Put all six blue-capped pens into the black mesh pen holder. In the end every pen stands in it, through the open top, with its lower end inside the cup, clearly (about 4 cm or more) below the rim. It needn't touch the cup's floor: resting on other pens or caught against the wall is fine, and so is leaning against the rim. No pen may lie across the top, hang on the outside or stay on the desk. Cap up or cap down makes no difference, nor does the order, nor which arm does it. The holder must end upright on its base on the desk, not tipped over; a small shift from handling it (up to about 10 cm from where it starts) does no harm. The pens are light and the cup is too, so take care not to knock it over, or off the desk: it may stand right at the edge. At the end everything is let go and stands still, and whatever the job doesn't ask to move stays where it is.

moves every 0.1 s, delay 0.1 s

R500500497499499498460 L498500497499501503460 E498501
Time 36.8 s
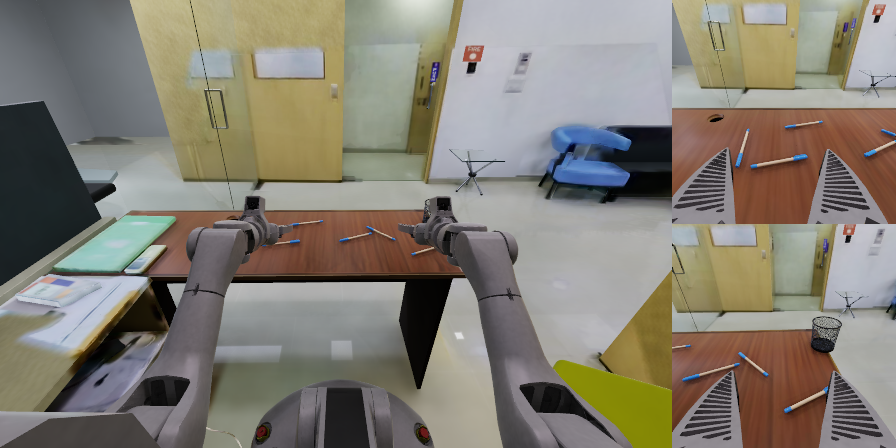C531 R566614441504543590600499496118e550594285 L446616443501545589600501499119e434593287 E500530

R501502493497498495460 L497501494498503506460
R502504485493494489460 L492504486494507513460
R505505479491491485461 L486506479492510518462
R510504475489489481469 L479505474490513523470
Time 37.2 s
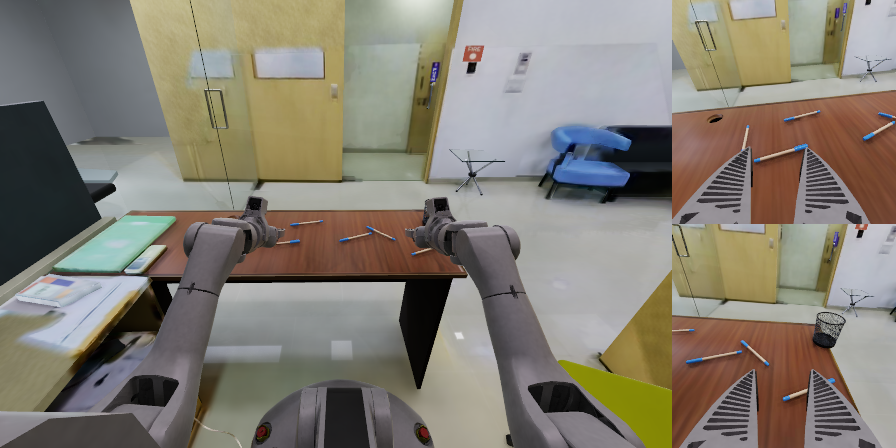C531 R565617437502549587599490503055e555594285 L446618439502550586599512491055e427590287 E500530

R511505472488488479492 L476505472489516526493
R513502476490489482500 L472503471489517527500
R514500480492491485500 L469502472489518527500
R511500483493492487500 L469501473490519526500
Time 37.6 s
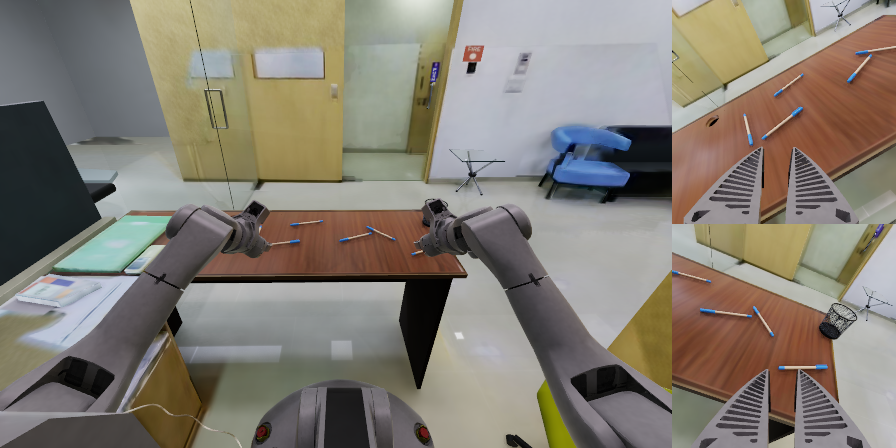C531 R566620426502562579592468523033e571593286 L441622427503564576584540463035e407578290 E500530

R508500484493491489500 L467499473490519525500
R509501482492489487500 L470498474490521523500
R509503478490488485500 L471495477491522522500
R505505471487485484500e518490505 L471495477491524521500
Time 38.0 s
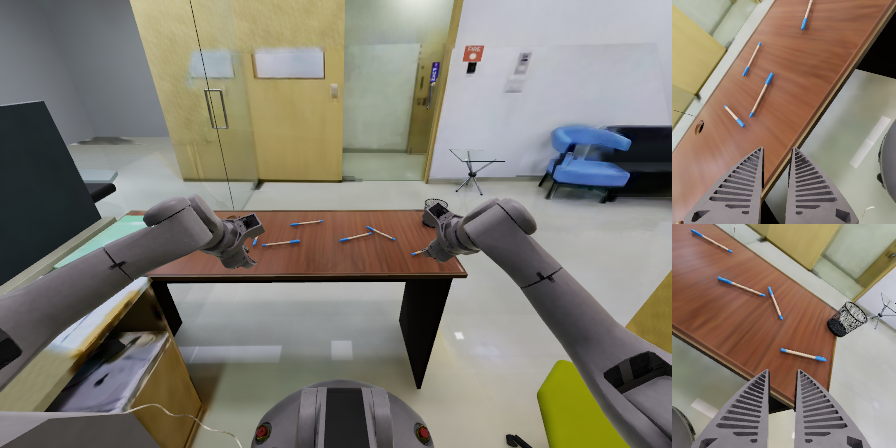C531 R569622419501569572581457540033e583589287 L432626413501577564551554433035e390556291 E500530

R504508466485481482500e539478507 L474495476491525520500
R512505467486479482500 L476495476491525518500
R518499473488480483500 L478498475490526517500
R514500473488479485500 L479500474490527516500
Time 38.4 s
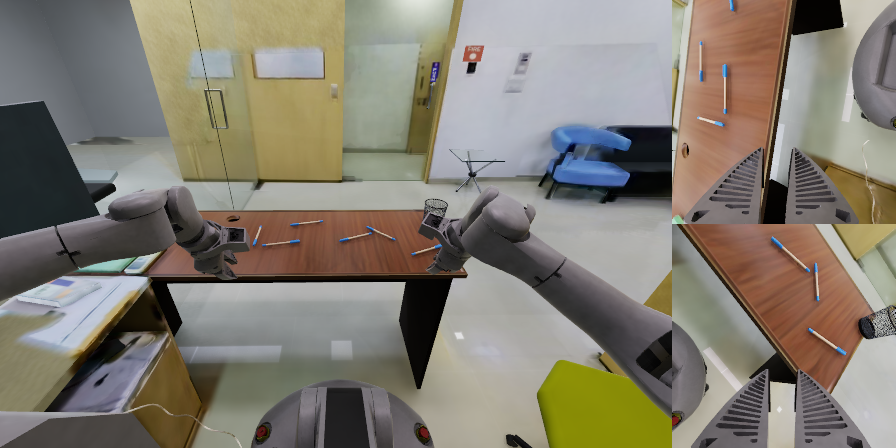C531 R569627404501583556556453568033e595582288 L424628402500586551509551414035e382539288 E500530

R511501472488478487500 L479501473490528515500
R509502471488477488500e536461501 L479503472489529514500
R508504470487476489500e532461501 L479504472489529513500
R514496477490476490500 L480504472489529511500
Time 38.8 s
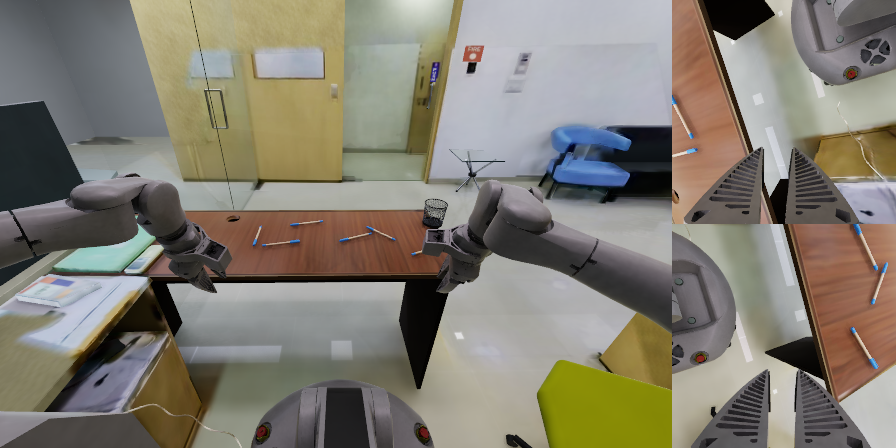C531 R571631391500592539522462590033e609569288 L417630390500593537464534413035e379530285 E500530

R510501473489476491500 L481505471488529509500
R508505470487476492500e521461502 L481505471488530508500
R509498475488475494500 L482505471489531507500
R510492481490475496500 L483506471489532506500
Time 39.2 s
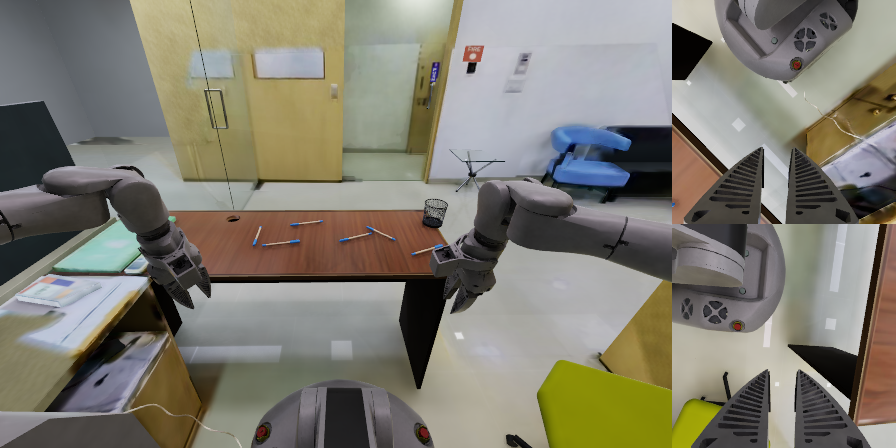C531 R574635376500598520484480597033e617556289 L409633378500598520428514432035e379528285 E500530

R509497477489475497500 L483506471489532505500
R507495482491478498500 L486504476490527503500
R505494488493481499500 L488503480491523501500e508493518
R503494493496488500500 L493501488494516500500e506489515
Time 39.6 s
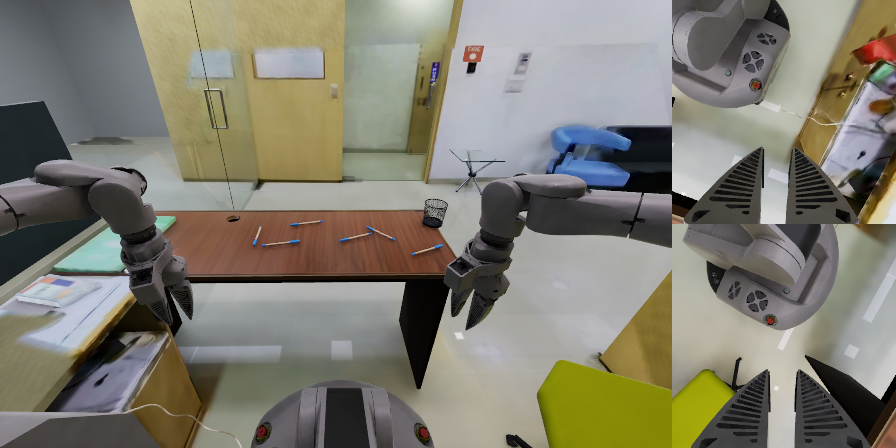C531 R577637365500600503452497588033e621545290 L403637366499600504406501466035e381528290 E500530

R501494497498492501500 L495492501499510500500
R501498497499496500500 L499494503501505500500
hold
hold
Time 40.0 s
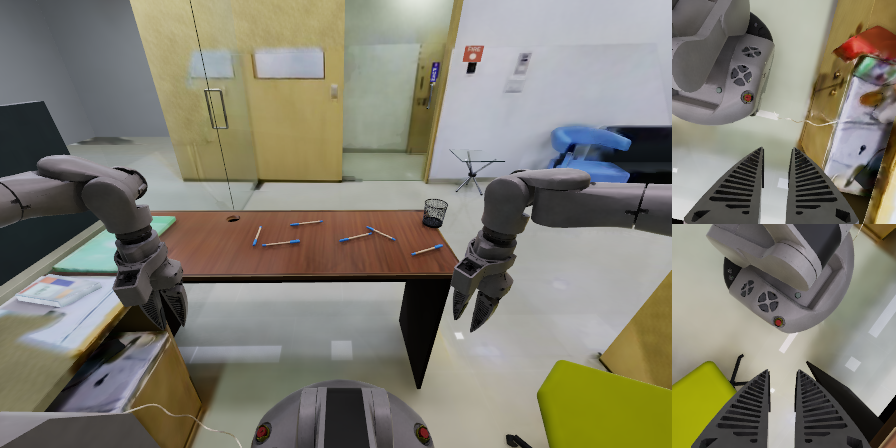C531 R577636363500600500444499583033e621542291 L401636364499600501403500478035e383525294 E500530

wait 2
B505500499
B510500498
B515500497
B519500497
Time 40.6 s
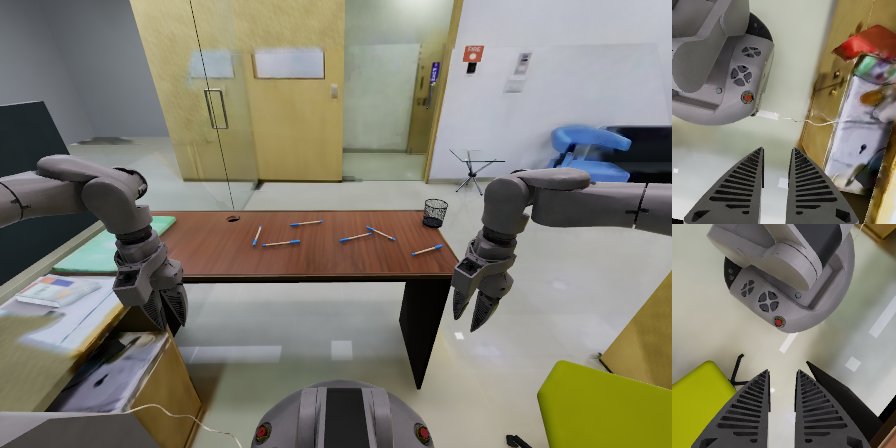C531 R577636364500600500443500583033e621542292 L401636365499600501402500478035e383525295 E500530

B521500497
B521501497
B522501496
B522501496
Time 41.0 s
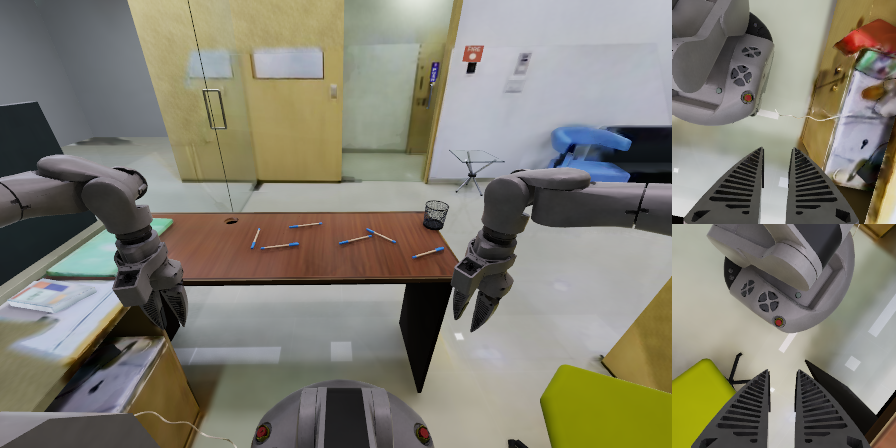C531 R580635363500600500442500582033e625541291 L404635361499600501403500477035e387524290 E500530

B522501496
B522501495
B522501496
B522501496
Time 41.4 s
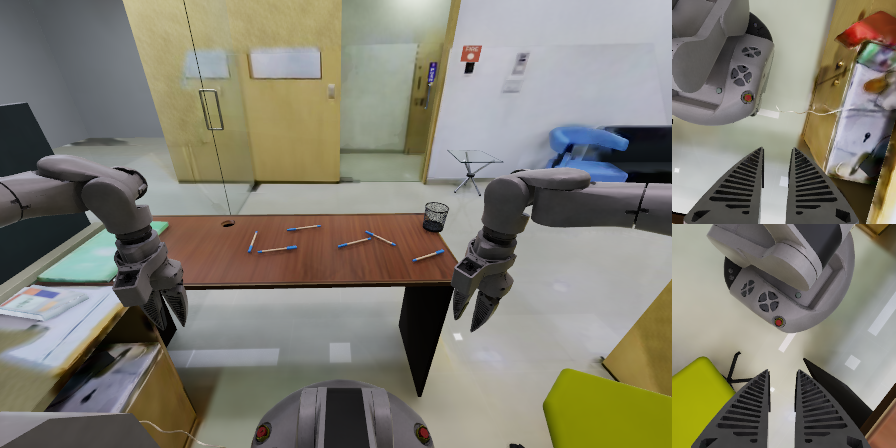C530 R579636364500600500443500582033e623542292 L403636363499600501403500478035e385526293 E500530

B522501496
B522501496
B522501496
B522501496
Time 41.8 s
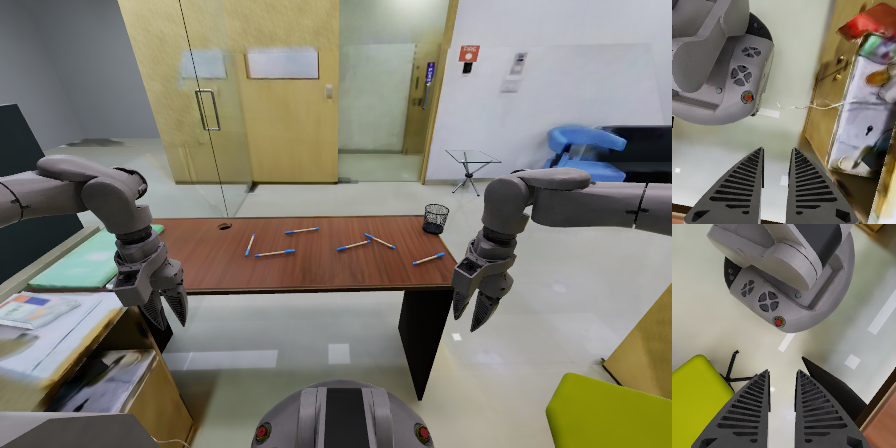C531 R580636361500600500443500582033e624541289 L404636361499600501402500478035e386525291 E500530

B522501496
B522501495
B522501496
B522501496
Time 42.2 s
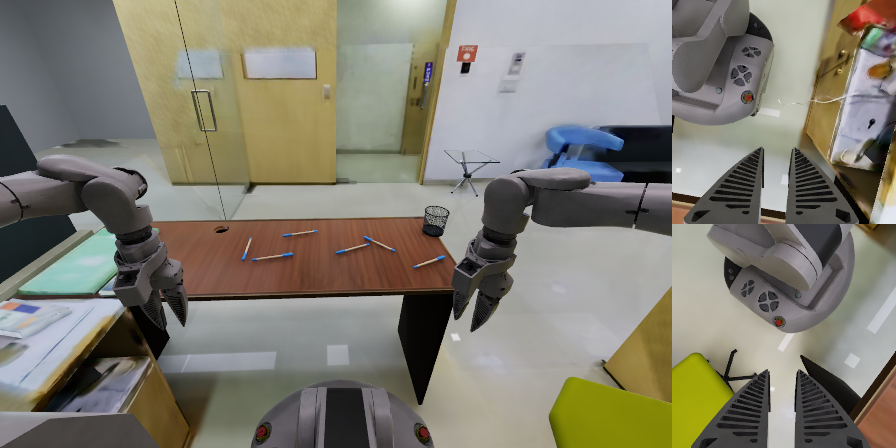C530 R580633362500600500442500582033e625539290 L404633360499600501403500477035e386523289 E500530

B521501496
B521501496
B521500496
B522500496
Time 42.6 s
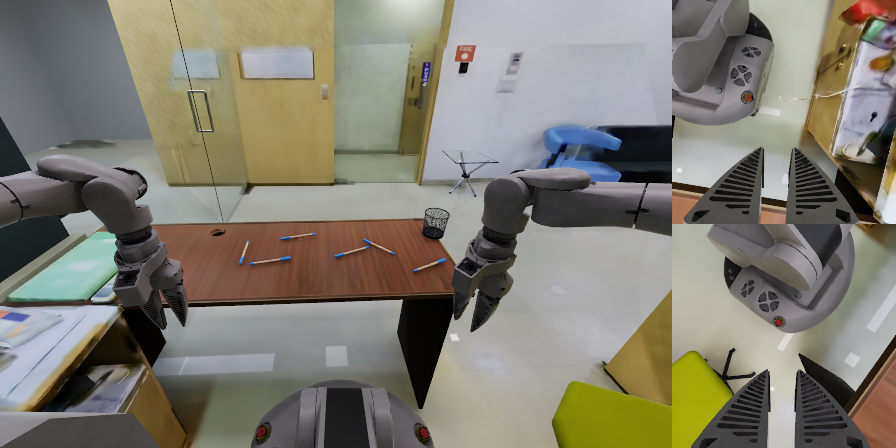C530 R583630360500600500444500583033e627535287 L408630361499600501402500479035e389519291 E500530

B522500496
B522501496
B522500495
B522500496
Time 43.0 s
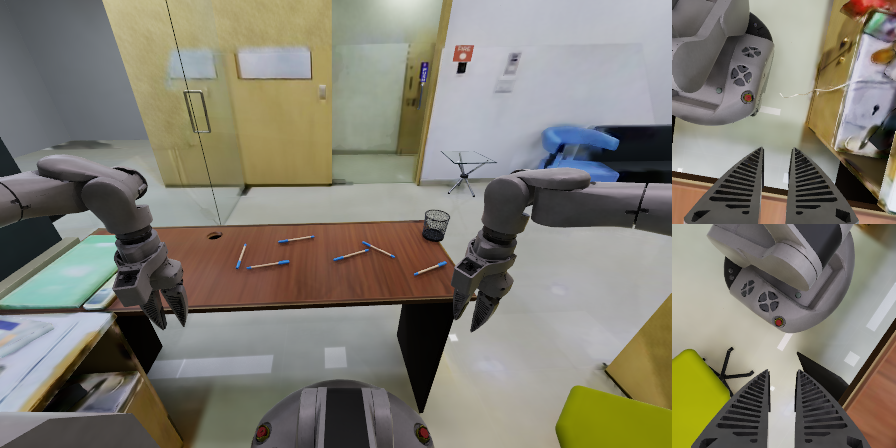C530 R579634362500600500444500583033e623540289 L404634363499600501402500479035e385524293 E500530

B522500496
B522500496
B522500496
B522500496
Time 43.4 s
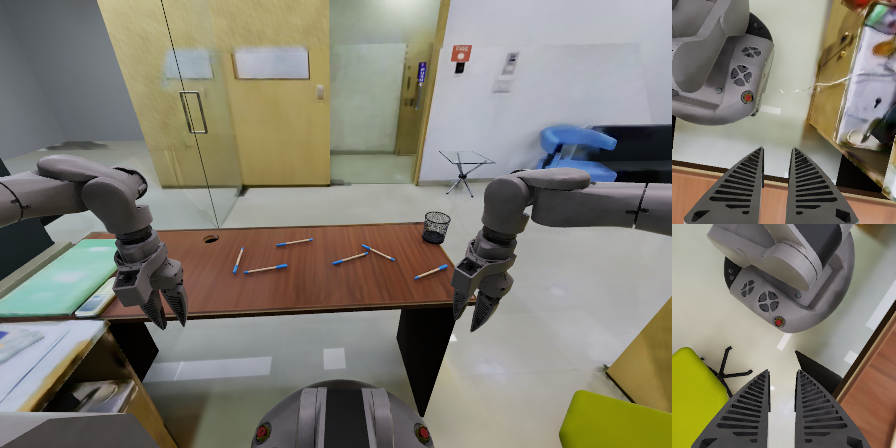C530 R579634362500600500444500583033e623540290 L404634363499600501402500478035e385524292 E500530

B522500496
B522499496
B522499496
B522499496
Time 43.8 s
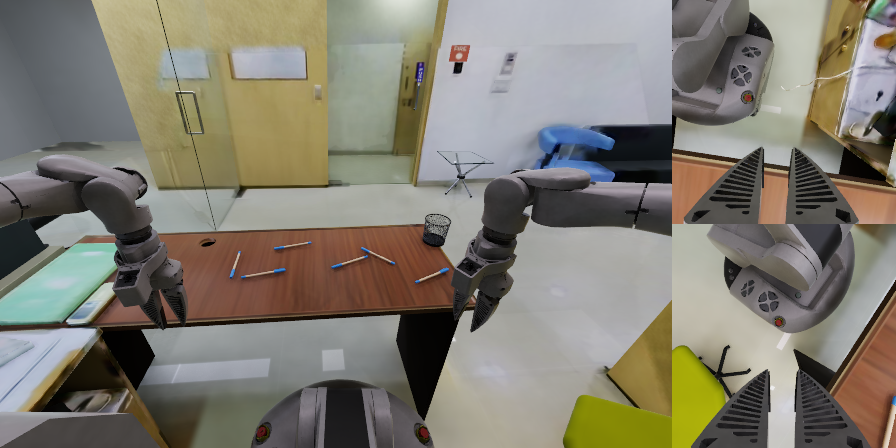C531 R581636359500600500442500582033e626542287 L405636357499600501403500477035e388526287 E500530

B522499496
B522499495
B522499495
B522498496
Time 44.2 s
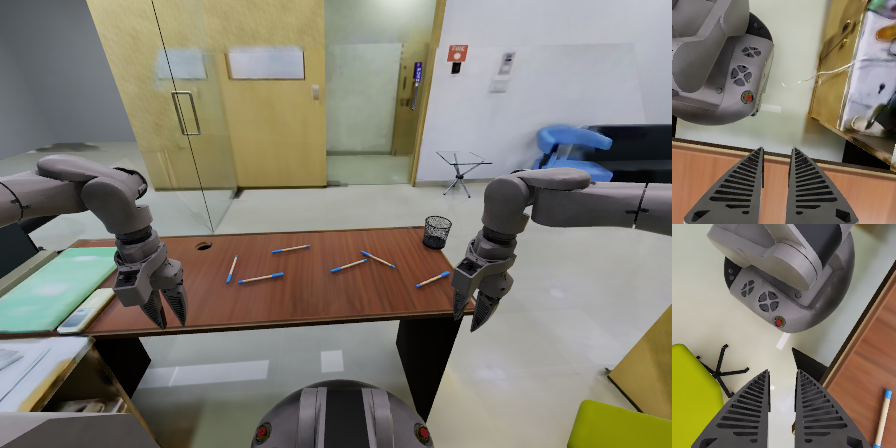C530 R578634367500600500443500582033e622540295 L402634366499600501403500478035e384523295 E500530

B522498496
B522498496
B522498496
B522499496
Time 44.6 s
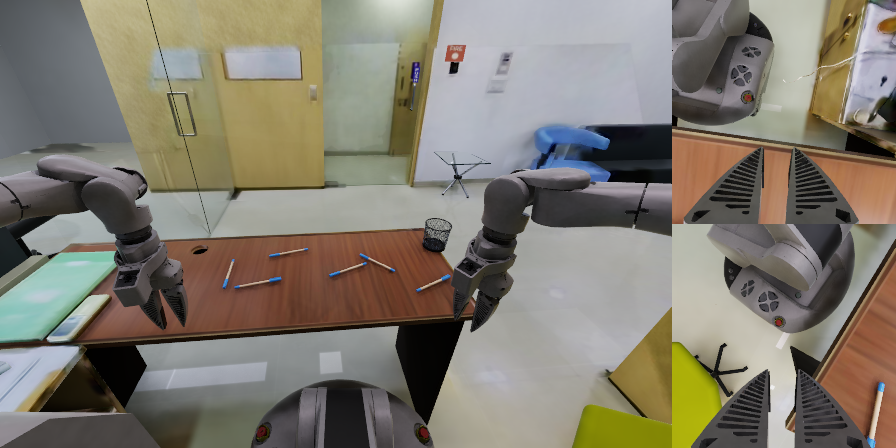C530 R579634361500600500443500582033e623540289 L403634360499600501403500478035e385524290 E500530

B522499496
B522499496
B522499496
B522498496
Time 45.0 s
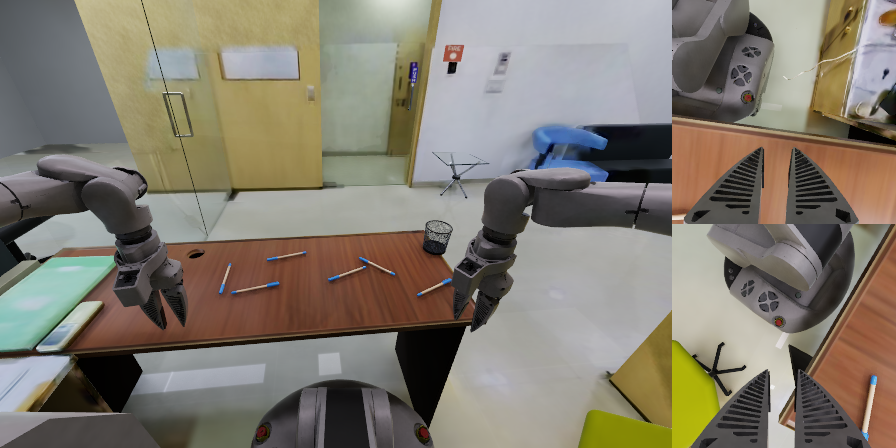C530 R578634362500600500444500583033e622539290 L402634363499600501402500479035e383523293 E500530

B522498496
B523498496
B523498496
B523499496
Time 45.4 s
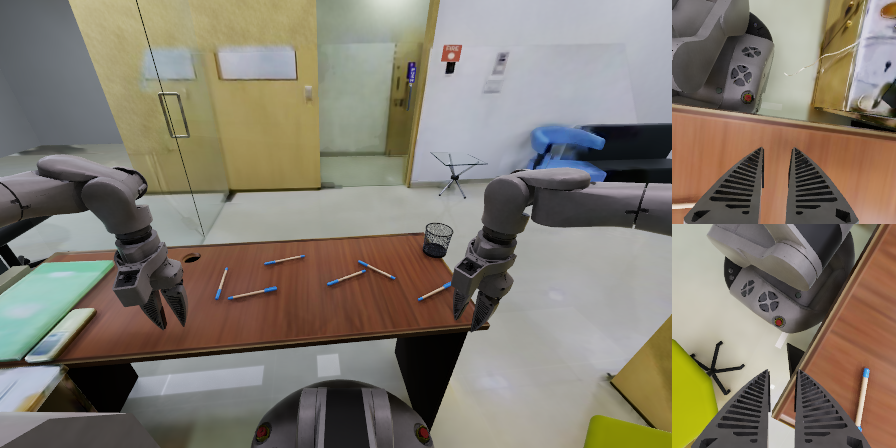C531 R578637363500600500442500581033e623542292 L402637360499600501403500476035e385526290 E500530

B522499496
B522499496
B522499496
B522499496
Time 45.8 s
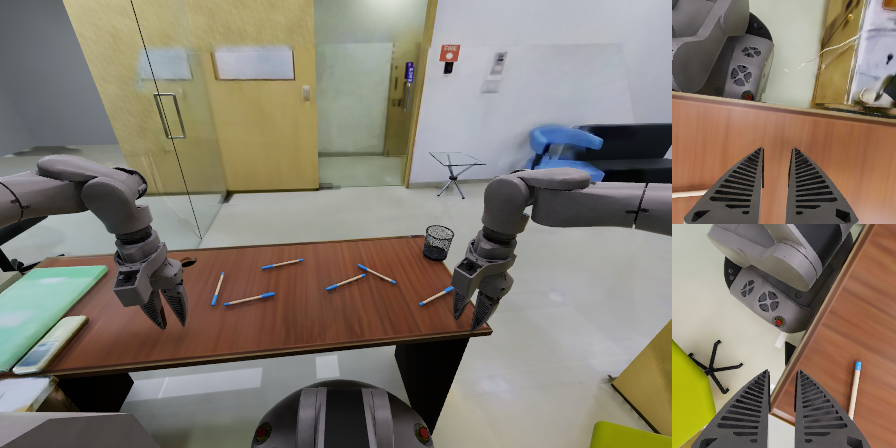C531 R582637364500600500443500582033e626543292 L406637363499600501403500477035e388527292 E500530

B522498496
B522498495
B522498495
B522498496
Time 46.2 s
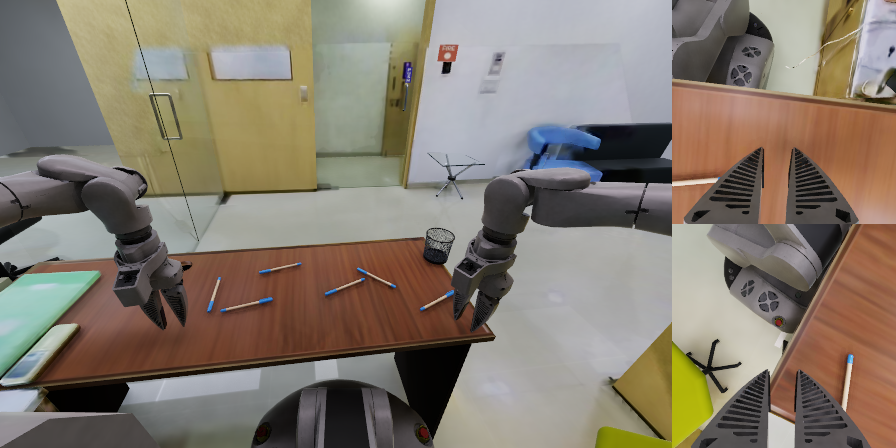C530 R580635363500600500444500583033e624541290 L404635363499600501402500478035e385524293 E500530

B522499496
B522499496
B522499496
B522499496
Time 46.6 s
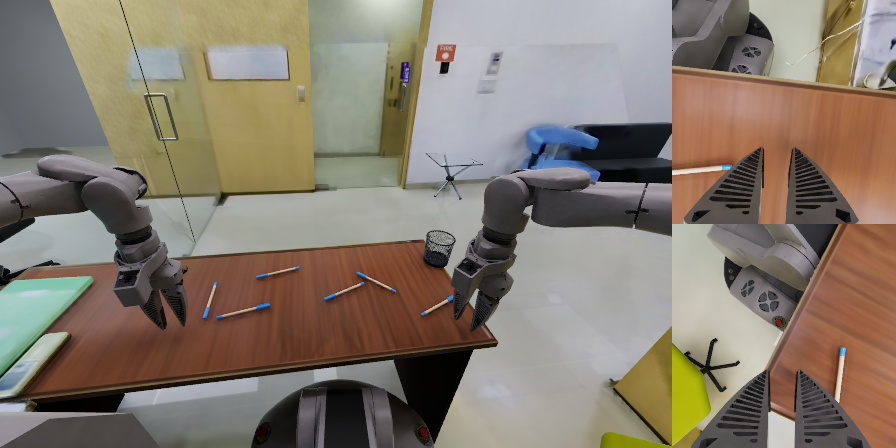C530 R580634364500600500443500582033e624540291 L404634363499600501402500478035e386524293 E500530

B522499496
B522498496
B522498496
B523498496
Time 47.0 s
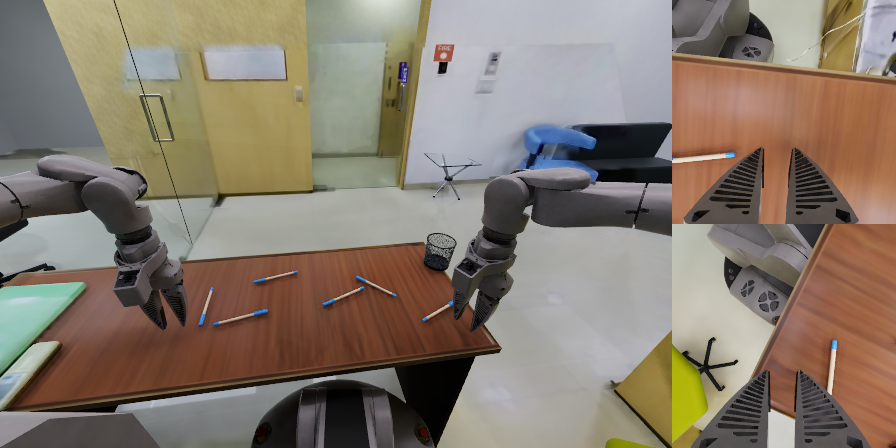C531 R579636359500600500443500582033e624542287 L403636358499600501403500478035e385526288 E500530

B523499496
B523499496
B522499496
B522499496
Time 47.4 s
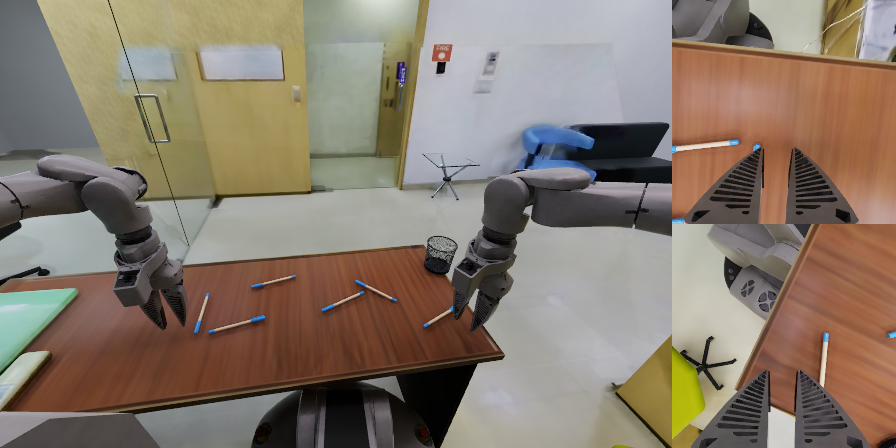C530 R580632358500600500444500583033e624538286 L404632359499600501402500478035e385522288 E500530

B522498495
B522498496
B522498496
B522499496
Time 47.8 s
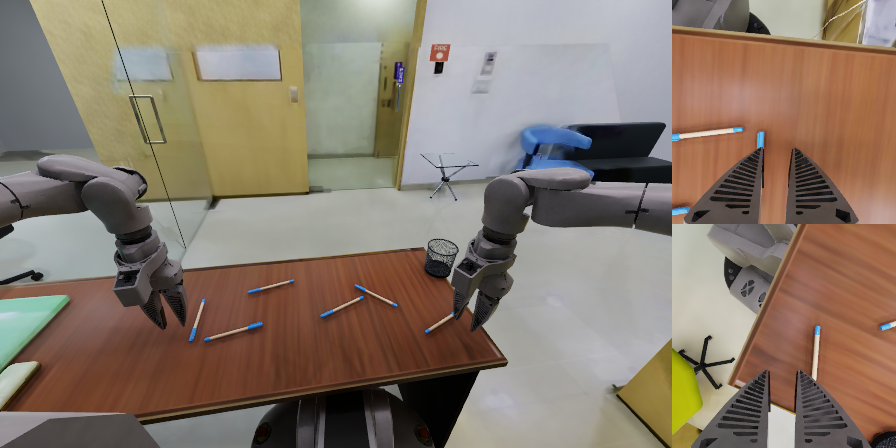C530 R580635360500600500444500583033e624541287 L405635363499600501402500479035e385524293 E500530

B522499496
B522499496
B522499496
B523499496
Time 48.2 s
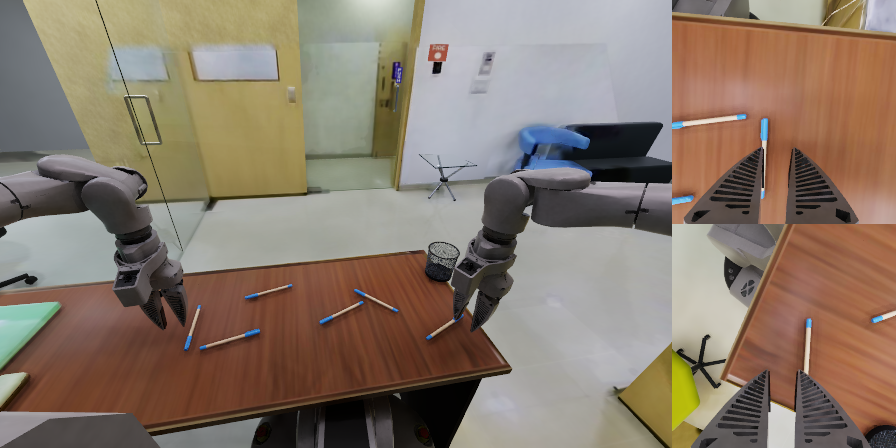C530 R579634363500600500443500582033e623540291 L403634363499600501402500478035e385524293 E500530

B523499496
B523499495
B522498496
B522498496
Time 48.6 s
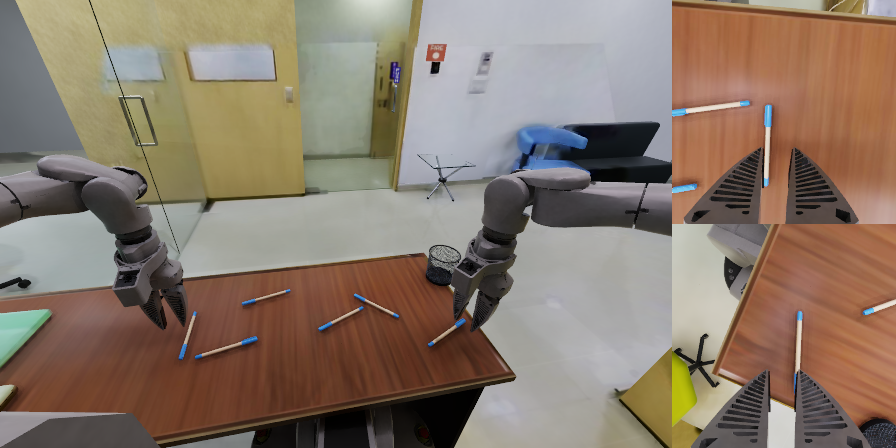C530 R582638360500600500443500582033e626544288 L406638360499600501402500478035e388527290 E500530

B522498496
B522499496
B522499496
B522499496
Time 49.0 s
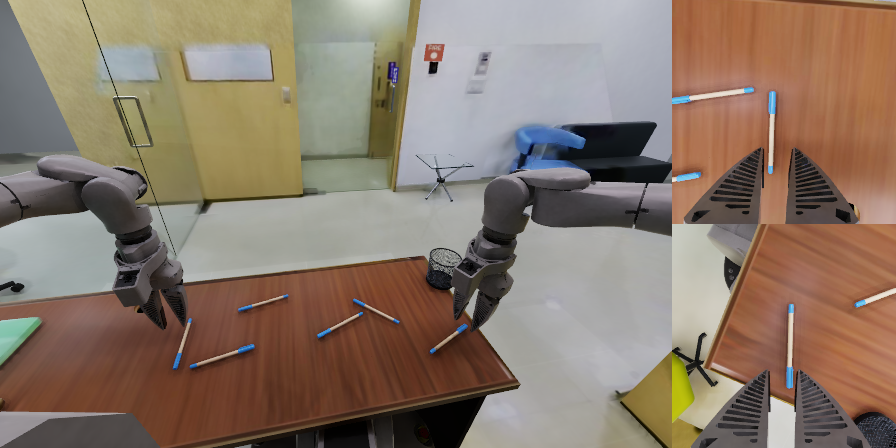C531 R579635363500600500442500582033e624540291 L404635360499600501403500477035e386524290 E500530

B522499496
B517499497
B513498498
B508498499
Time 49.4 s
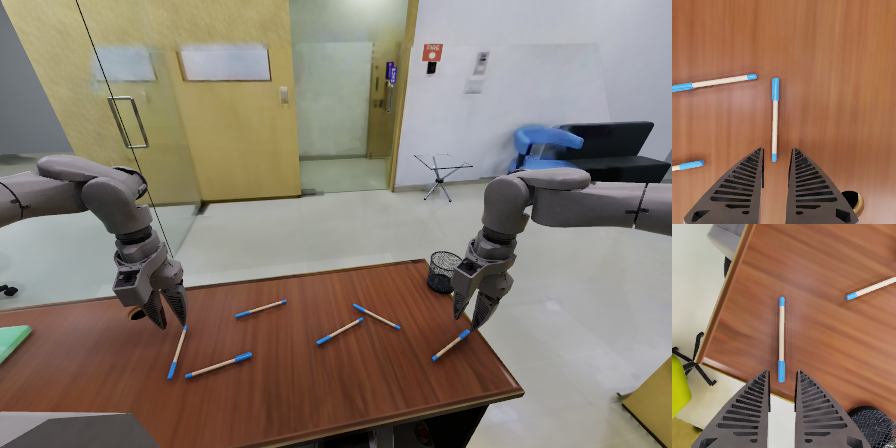C531 R579636360500600500443500582033e624541288 L403636359499600501403500477035e385525289 E500530

B505498499
hold
hold
hold
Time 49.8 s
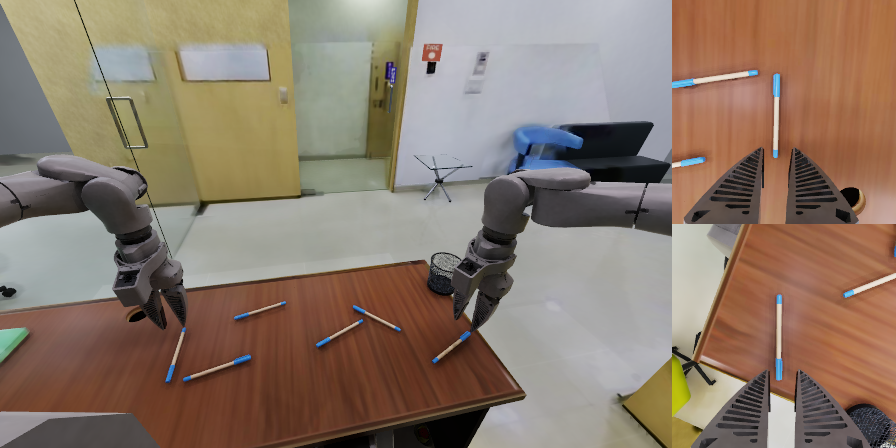C530 R580635360500600500443500582033e624541287 L404635360499600501402500478035e386524290 E500530

hold
R501506499500501500494
R502512499499501501494
R504518497499501501495
R504520496e501497499
R503518496e501495501
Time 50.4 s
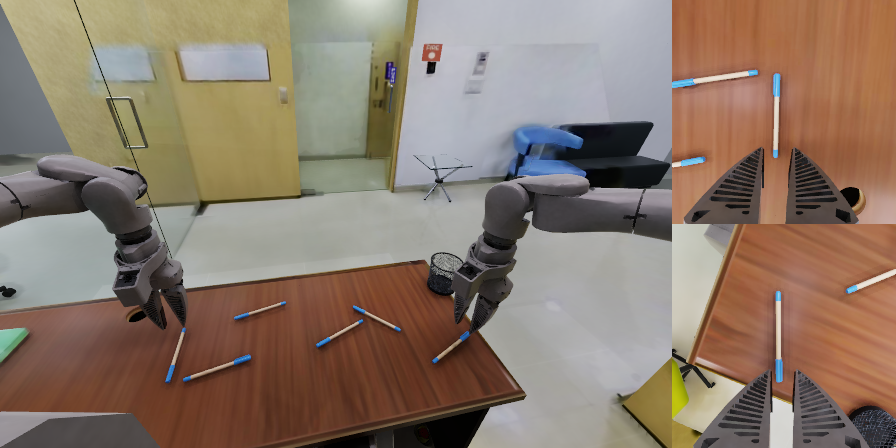C530 R581640359499600499445500583028e624541287 L404635360499600501402500478035e386524290 E500530

R500507505
R499506503
R499506500
R499505498
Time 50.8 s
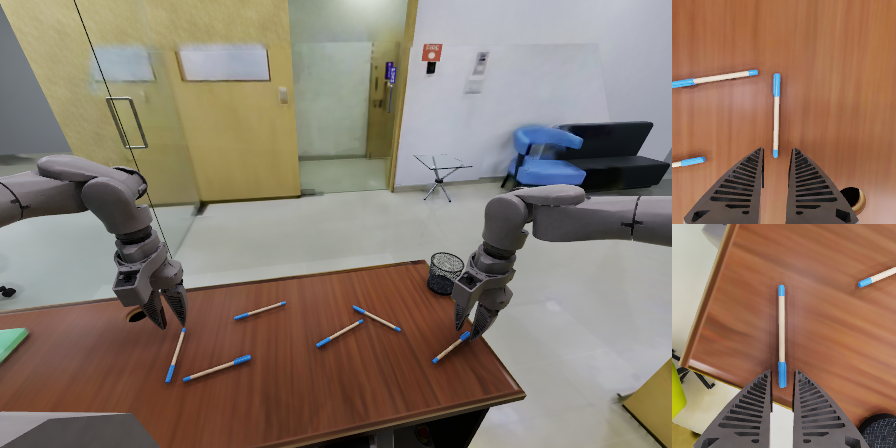C530 R582644359499600500445500583028e624540287 L404635360499600501402500478035e386524290 E500530

R499503498e500495502
R500502499e500495502
R498496505
R498498503
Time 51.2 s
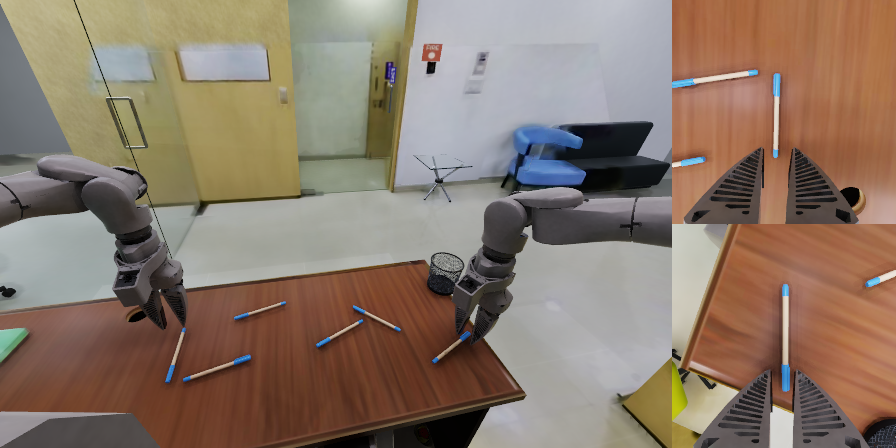C530 R582645359499600500444500583028e624540287 L404635360499600501402500478035e386524290 E500530

R499502498
hold
hold
hold
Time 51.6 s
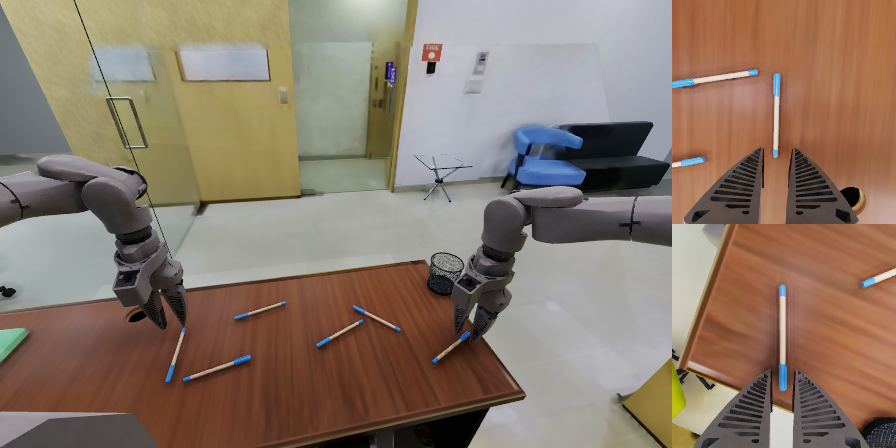C530 R582645359499600499445500583028e624540288 L404635360499600501402500478035e386524290 E500530

hold
hold
R500502500
R500503500
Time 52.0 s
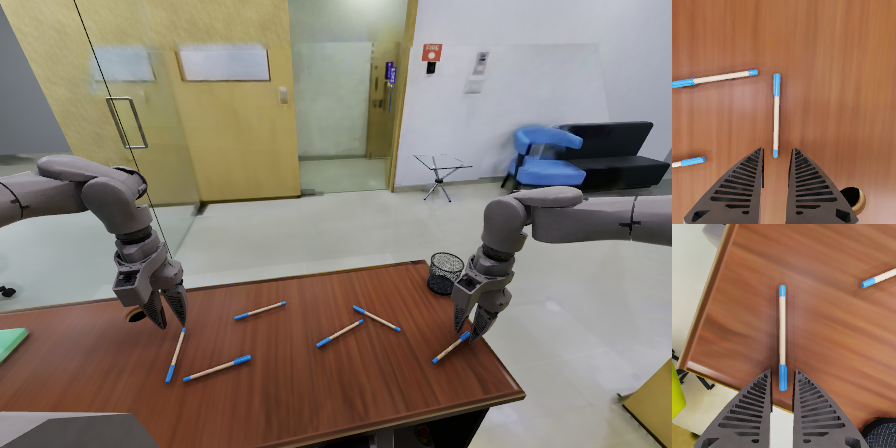C530 R582645359499600500445500583028e624540288 L404635360499600501402500478035e386524290 E500530

R500503499
R501504499
R501503498e500494502
R501503498e500493502
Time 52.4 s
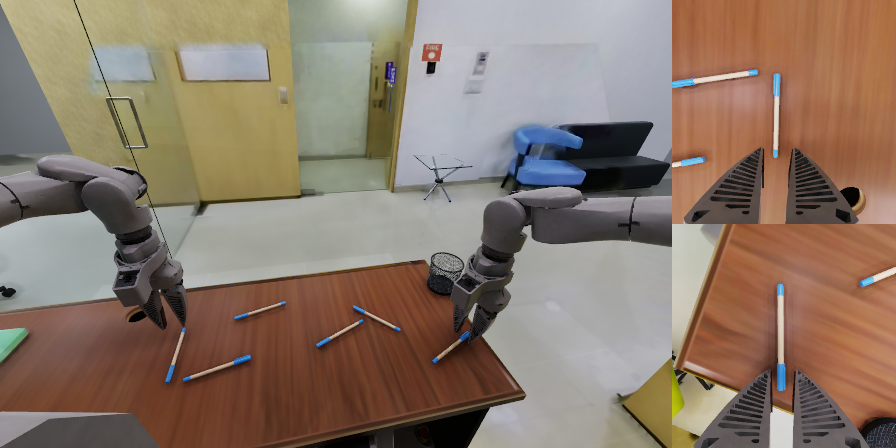C530 R582646359499600500445500583028e624539288 L404635360499600501402500478035e386524290 E500530

R500498502
R500498502
hold
hold
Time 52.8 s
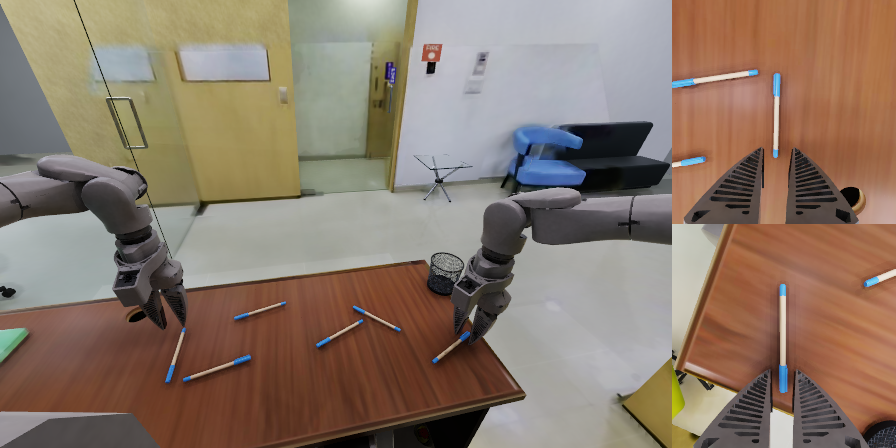C530 R582646359499600500444500583028e624538288 L404635360499600501402500478035e386524290 E500530

hold
R500500500500501500478
R500500500500501500478
R500500500500500500494
hold
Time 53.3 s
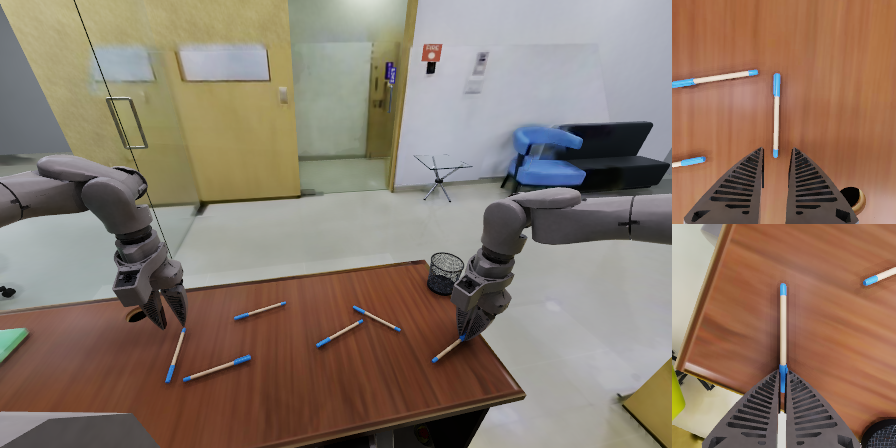C530 R582646359499600500445500584006e624538288 L404635360499600501402500478035e386524290 E500530

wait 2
R499494501
R498488503
R494474512501498498500
R490462520503495496500
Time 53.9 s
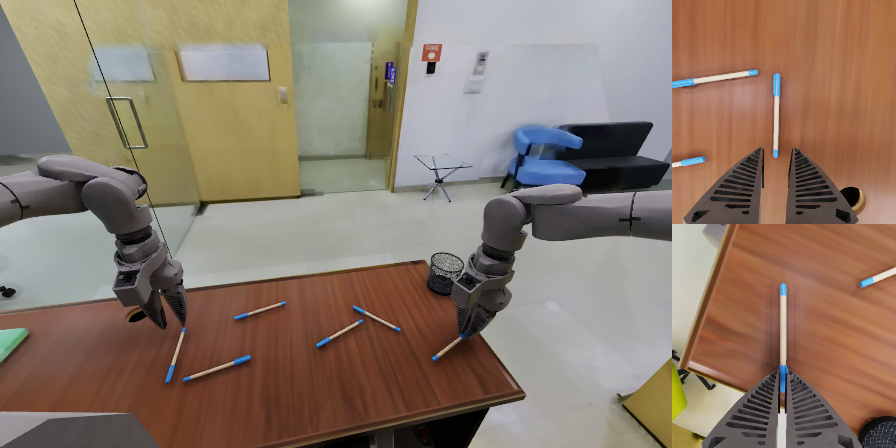C530 R581642360500600499444501583007e623535291 L404635360499600501402500478035e386524290 E500530

R486458528507489491500e489474523
R486458532510484486500e485470527
R485454540513481484500
R485459538513481485500
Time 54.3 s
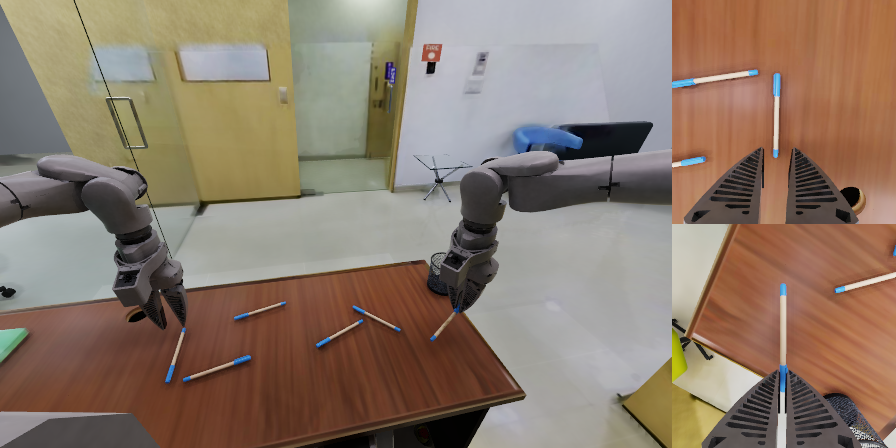C530 R577628369513599509432502573007e620528297 L404635360499600501402500478035e386524290 E500530

R486464535513482486500
R487464535514483487500e486470515
R489465534514483488500e489467511
R488458539517483488500
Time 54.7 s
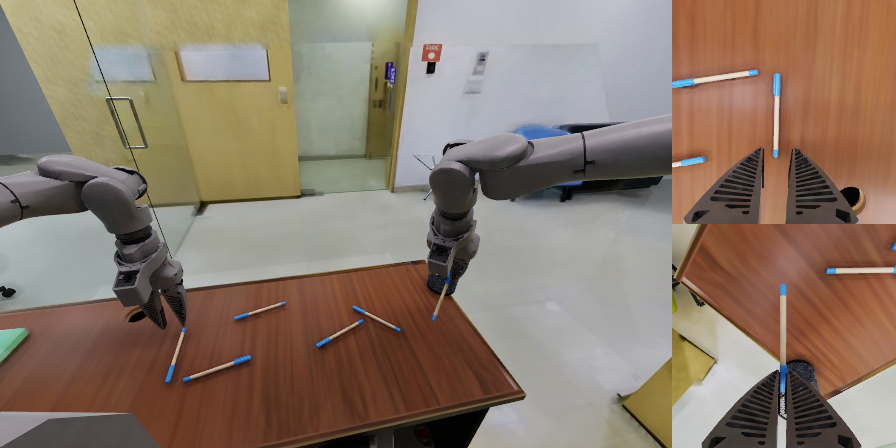C530 R573615382527591530417507555007e615520304 L404635360499600501402500478035e386524290 E500530

R491463534517483489500
R494469529517484490500
R498472526517484491500e505478491
R501473523518484491500e507477488
